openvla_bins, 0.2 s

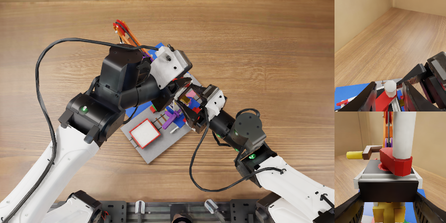R 48 -43 717, -73 -62 28, 68 -70 22, 54. L 34 -82 630, 75 -31 59, 53 81 -24, 27. Camera 890, -1 -31 -95

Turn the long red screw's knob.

128 128 128 128 128 128 137 130 127 130 128 128 128 76
